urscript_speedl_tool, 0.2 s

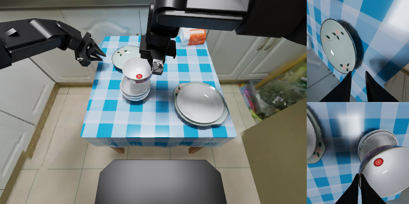R -3 343 325, -17 99 -2, -99 -16 4, 4. L -230 423 467, 57 79 22, -73 61 -29, 23. Base. Camera 489, -1 87 49, 100 1 0

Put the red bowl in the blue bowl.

speedl(in_tool([0.025, 0.047, 0.006, 0.03, -0.05, -0.11]), a=5) # right
rq_move(255) # right
speedl(in_tool([0.000, 0.000, 0.000, 0.00, 0.00, 0.00]), a=5) # left
rq_move(190) # left
set_base([0.000, 0.000, 0.00])
